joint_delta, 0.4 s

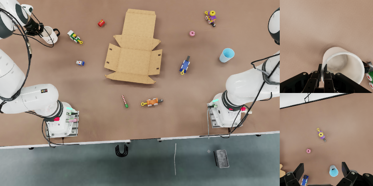R joints -6 3 1 -87 -1 93 7, 587 -575 483, 7 -4 -100, -18 -98 2, 88. L joints 9 21 6 -124 -8 146 -5, 552 683 90, 4 -3 -100, 44 -90 5, 8. Camera -255 16 1139, 31 0 -95, -6 -100 -1

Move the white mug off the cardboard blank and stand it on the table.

R500500500500500500500501 L500506498490497517502492
